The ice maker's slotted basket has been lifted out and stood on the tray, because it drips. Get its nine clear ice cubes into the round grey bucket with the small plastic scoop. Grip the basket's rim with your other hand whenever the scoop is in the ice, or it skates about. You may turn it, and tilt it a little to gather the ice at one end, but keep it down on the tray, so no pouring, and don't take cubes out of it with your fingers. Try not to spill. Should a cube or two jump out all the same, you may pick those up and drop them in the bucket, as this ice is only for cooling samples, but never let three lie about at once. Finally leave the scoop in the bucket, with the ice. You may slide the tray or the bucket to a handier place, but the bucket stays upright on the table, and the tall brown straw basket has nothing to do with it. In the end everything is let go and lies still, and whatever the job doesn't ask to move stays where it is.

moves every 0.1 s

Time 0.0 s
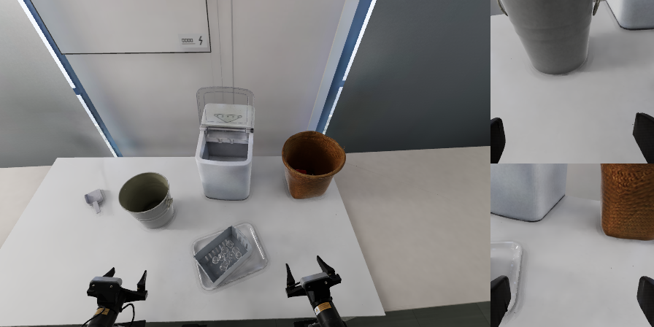C550 R550698312482531593597492521100 L413701307499546589600508497100

R499500500499500500492 L499499501499499500493
R499500500498499500492 L498499502499498500493
R495498501495497499488 L491496507496494500489
R492496501491496498492 L486492511493490499492
R487493503488494497488 L478487521492485498488
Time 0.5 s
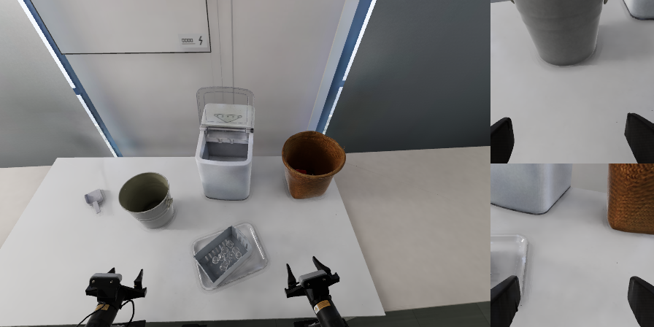C550 R549698312480538590597493524083 L410702309493553585600509503085

R484491505485492496492 L471484530491482498492
R480492507484491495488 L464487539492481497489
R478493509483490495492 L459489545493481496492
R477495511483490495488 L453494552495481496489
R475496512483489494492 L448498556497482496492
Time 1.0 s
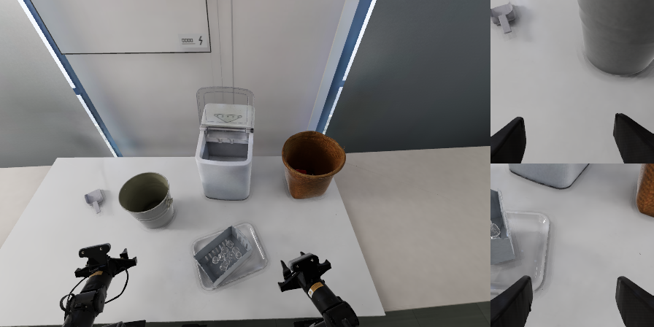C550 R541696313473560576592494537064 L394700323474565571596507528068

R473497513484489494488 L444503559500483496488
R472498514484488494492 L442506561502484497492
R470500516485489494488 L441510561505486498489
R469501518485488494492 L441512561507488500492
R466503519486488494491 L442513561509490502491
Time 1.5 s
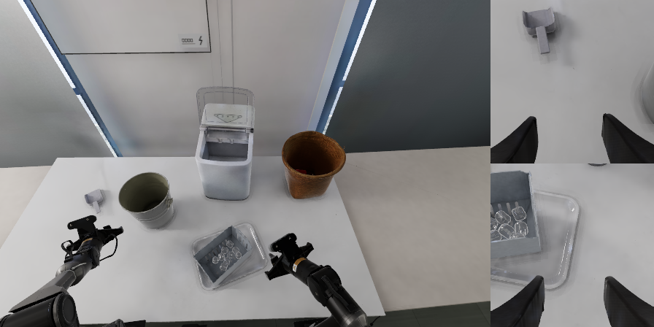C550 R530696318470577556585495552045 L370706346464566565589504546050

R465504520486488494495 L443514562511491502495
R464507520487488494500 L447515562512493503500
R464508520488488495500 L451516561514494504500
R470508517491490496500 L461513552513495504500
R475506514493492497500 L468509542512496504500
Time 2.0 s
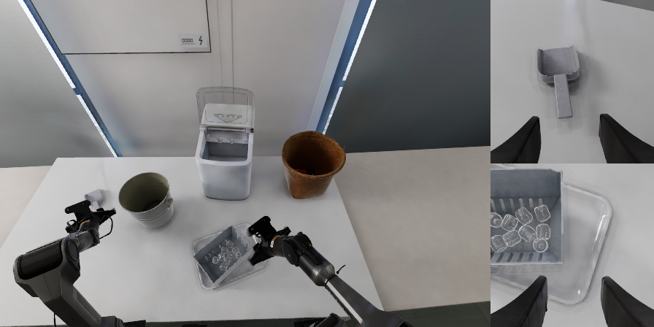C550 R517699325470588537576499565042 L351715368456555571585501552047

R483504508496495498500 L479504527509497503500
R489502504498496499500 L486501516506498502500
R494501502 L491499508504498501500
R497500502 L493498505503498500500
R498499501 L494497503502498500500
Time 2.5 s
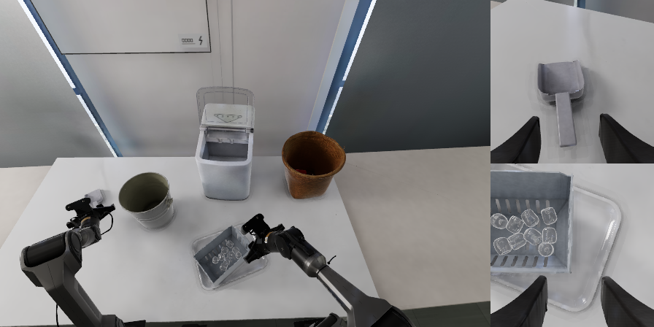C550 R514700326470589534574500567042 L348716373454551573585501553047

R498498501 L495497502
R497499501 L495498502
R498499501 L495498502
L496498502
L497499501
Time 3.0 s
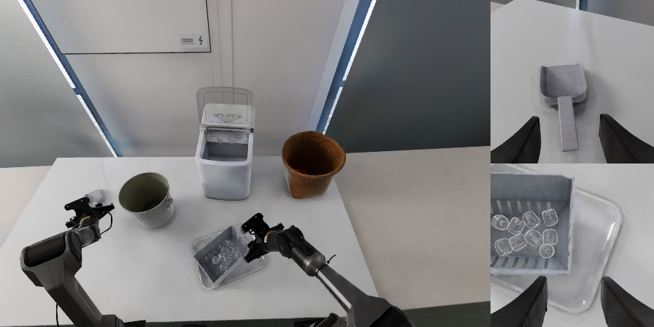C550 R514700327470589534573500568042 L347715373453550573584500554047

hold
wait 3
R499503502500501500500 L500502502
R497505503 L499504504500499500500
R493512506500502500500 L497511508500497500500
R490518510501504500500 L496516512500496500500
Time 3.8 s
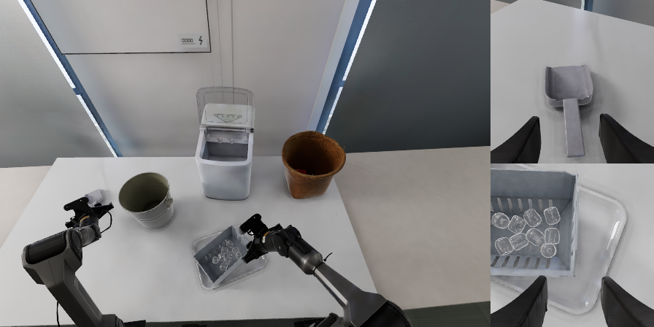C550 R512703327470590532573500568042 L344717374451550571582499557047

R489522513501504500500 L496520515
R490525514502503500500 L497522517500498500500
R492526512 L496521516
R493526511 L496520515
R495522509 L497516512
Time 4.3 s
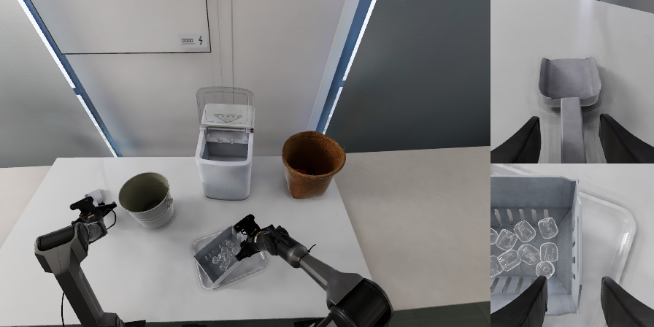C550 R508712331471590533575500566042 L341727380449550570580499560047

R497519507 L498513510
R499512504 L500508507
R500508502 L501504505
R500504501500500500487 L503501503500502501487
R501503500500500500487 L503500502500502501487
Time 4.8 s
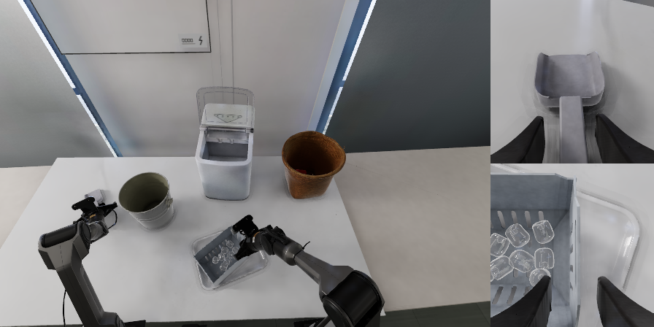C550 R507716333471590534575499566033 L340730382448550570580499560038

R501502500500500500494 L503500502500501500493
L503500502
L503501501
L503501501
R500501499501500500470 L503501501499501500466
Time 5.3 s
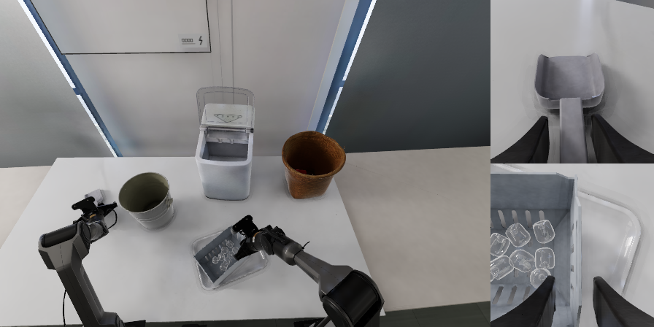C550 R507716333471590534575499566022 L340729382448549570580499560028

R500501499501500500470 L502501501499501500466
R501501499500500500484 L502501500500501500480
L501501500500501500484
L501501500500500500484
L500501500500500500484
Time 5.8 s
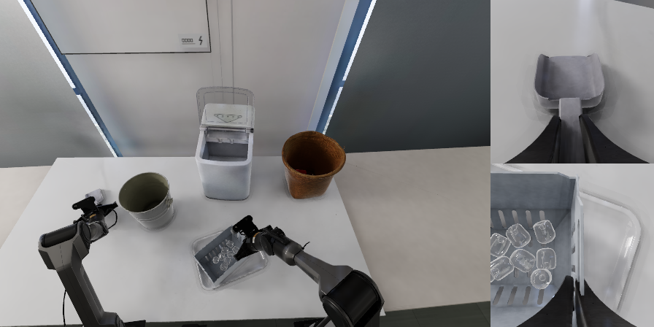C550 R507716333471590534575499566003 L340729382449549570581500559018

L500500499
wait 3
R501501501 L501497500500499499490
R503501503499500501498 L501493501501499498490
R506502506497500503498 L502475502504497494490
R509502510496501505497 L504458504507494490490
R511502513495501506498 L510435505511492486490
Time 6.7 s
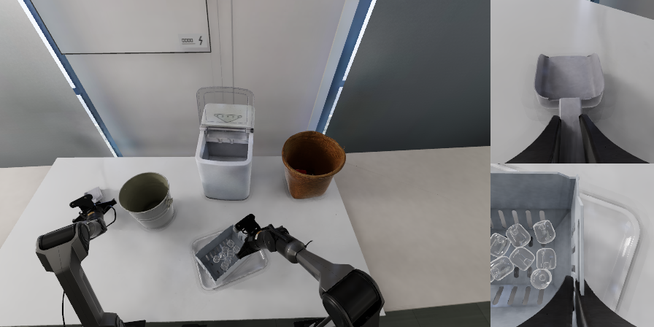C550 R508716334468589532575504566003 L342723383450550570579493561018

R512503514494500506498 L515420506514491483490
R512504516493499507498 L525415504514494482490
R513504516493499508498 L533416503513498483490
R512505515492499510497 L545423501510503486490
R512507515491499511497 L554429499507508488490
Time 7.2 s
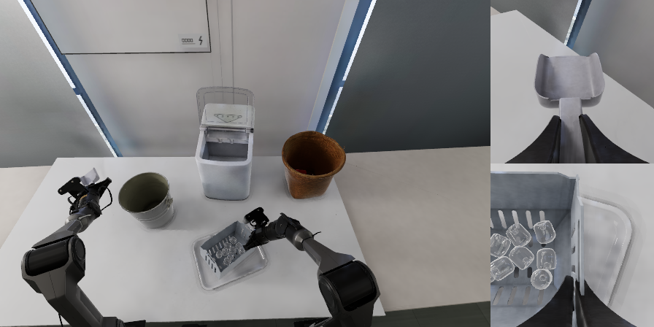C550 R512717339457588522574520565003 L354693385457548576572467561018

R510507513490499511498 L563437496504512491490
R509507512491499511497 L568443493502514494490
R508507509493500509497 L573450489500518498490
R506506507495500507497 L575455485499520501490
R504504506497500503497 L577462481497521503490
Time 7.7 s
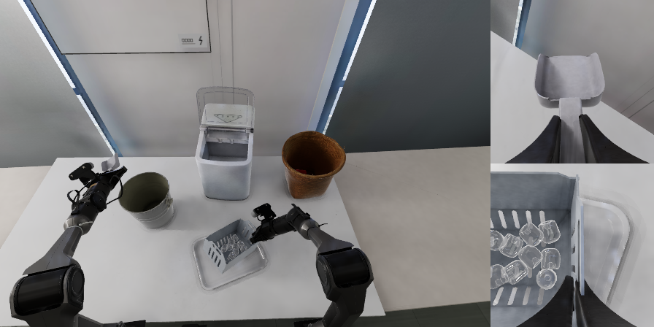C550 R514719341446583512570537561003 L383671384478548585582462543018

R503503505 L577468477496522504490
R502502504 L576474473496523505490
R502502504 L575477469496523507490
R502502505 L574481466496524509490
R502502504 L573484463496525509490
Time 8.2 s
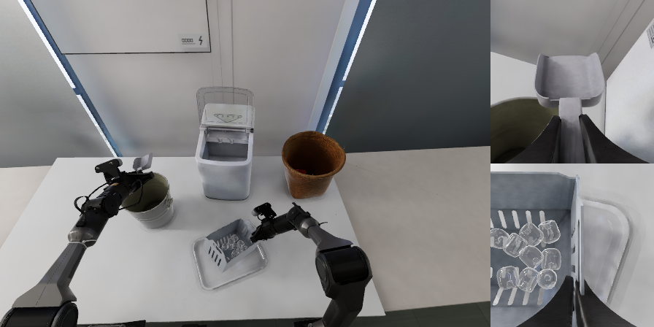C550 R514719342445583511570538561003 L415661375503552585594470515018

R501501502501500498498 L570489460495525511490
R501500500503500497497 L568493457495526511490
R499498499505500494498 L565499455495526512490
R497496497508500491497 L562502453495527512490
R496494496511501488497 L559509451494527513490
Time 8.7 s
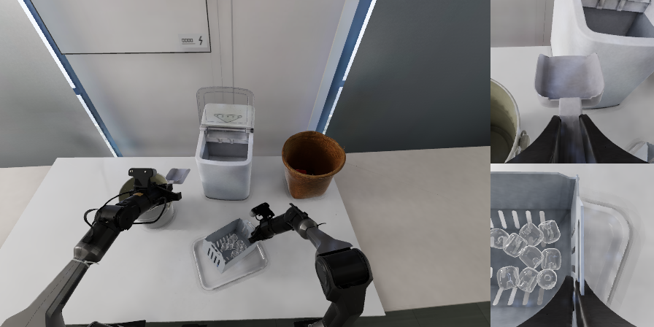C550 R513718341449585514571532563003 L445660360526561575597483481018

R495494494512501486498 L555515449493527514490
R495494494513501485497 L549523448492526515490
R495494493513501485497 L544528447491525515490
R495495492511501487497 L537536447490524516490
R496496492510501488497 L532541448488523517490
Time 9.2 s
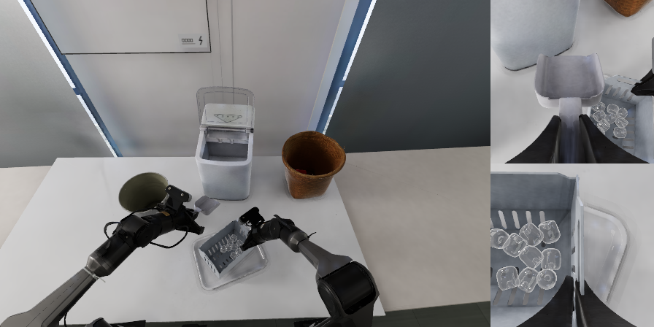C550 R510717339466589529574506567003 L467671340537576554585496448017

R498495494508501491497 L523547451487521518490
R500494494506501493497 L517551454486519519490
R502496495503501496497 L508547462488515517490
R502497496 L503540468490512515490
R502498497 L500526480493507510490
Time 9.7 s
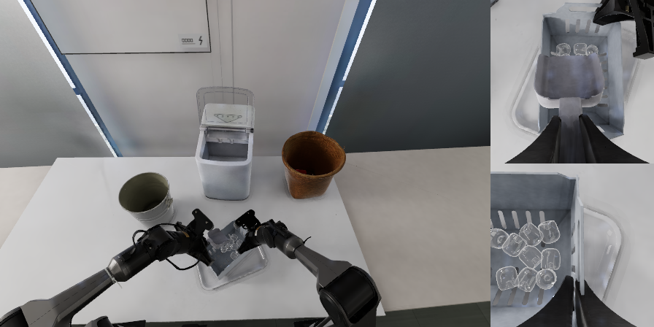C550 R509716338472589535575497566003 L475688324530590532571501430017

R502498497 L498517488496504507490
R502498497 L497509494498502504490
R502498497 L497506497499501503490
R502499497 L497504498
R501499497 L497504498
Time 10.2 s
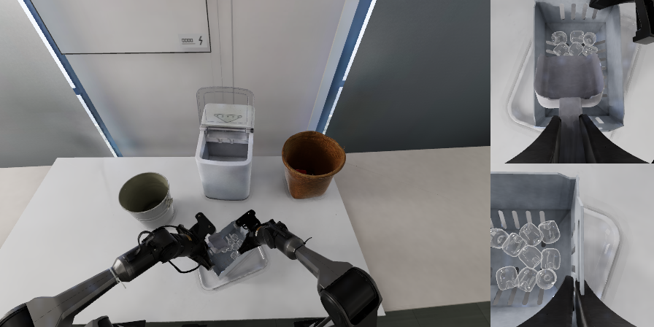C550 R510715338473589536575496566003 L475690323527591530570503428017

R500500498 L497504498
L497504498
L497503498
L498502498
hold
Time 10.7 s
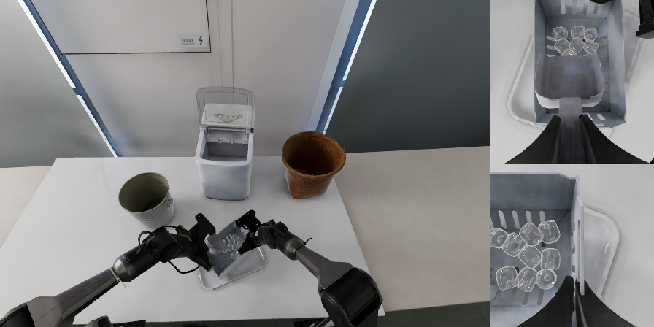C550 R510715338473589536575496566003 L474691322526592529569503428017

hold
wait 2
R499498499 L499508499494502506490
R499496498501500498498 L497516498488503512490
R498495497502500497497 L499521498487503514490
R497494497503501496498 L501521499489502512490
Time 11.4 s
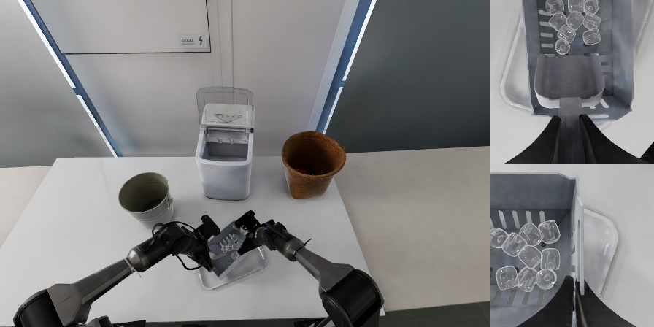C550 R510714338474589538574493567003 L473697321515597517567503426017

R497493497503501496497 L504522502492501508490
R497493497503501496498 L506523504495500506490
R497492497503501495497 L505520504498500502490
R496491497504501494498 L505516503
R496491496504501494498 L505507504506500493490
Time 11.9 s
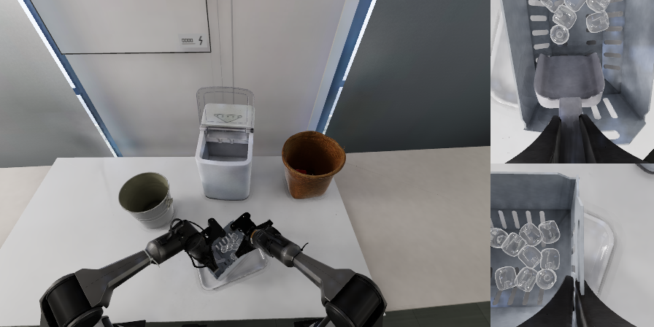C550 R508711336480588543573484566003 L473707321508599510567502426017

R496491496504502494497 L504501503510500489490
R496492497504502494497 L507501505515500482490
R496491497504501494497 L510501510519499477490
R495491497504501494497 L515501514522499475490
R495492496504501494498 L517500515523498476490
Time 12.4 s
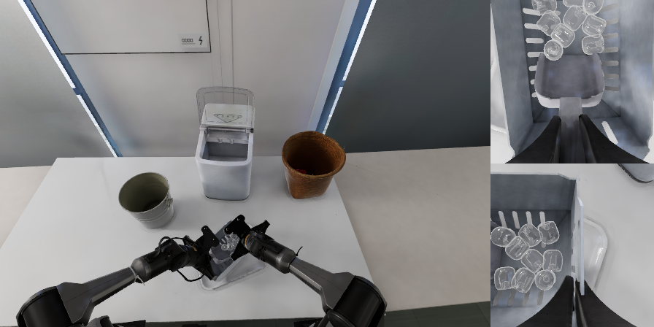C550 R507708335486586549572475564003 L475710321528591529567503426017

R494491496505501494497 L517497515521497478490
R494490495505501493498 L517496514519497479490
R494491495505501494498 L515494514516498481490
R494492496504501494498 L514494515514499482490
R496496497502501497498 L512493516513500482490
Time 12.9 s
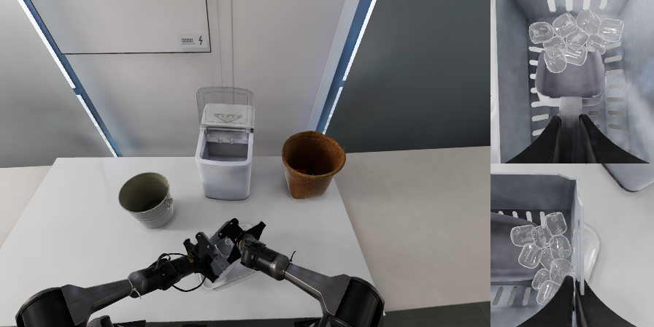C550 R505705333493583555569464563003 L480712325546574549569505428017

R498498499 L510493516512501482490
R497500499 L506490515511500483490
R497500499 L503486514511499484490
R497500499 L503484512509499488490
R498500499 L503484510507499491490
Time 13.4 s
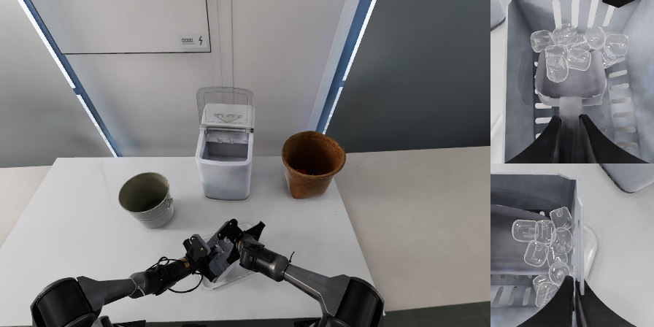C550 R505704333494583556568463563003 L480712327556562555569502427017

R498501500 L504484509505499494490
R498501500 L505483508505499494490
R498501500 L503482505505499494490
L502480503505500494490
L500477498504500495490
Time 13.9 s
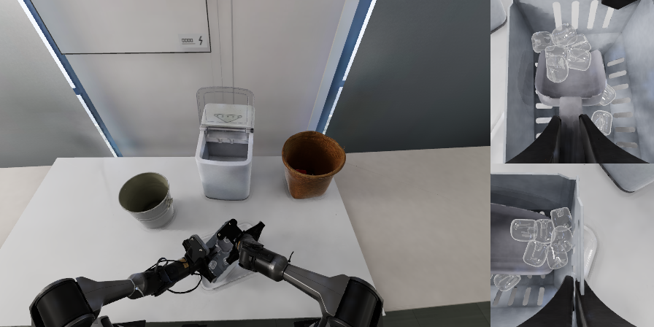C550 R505704333494583556568462562003 L479711327557560556569502427017

L499476494504500495490
L497476489506500492490
L495478486508500490490
L493480485511500486490
L491479486514500482490
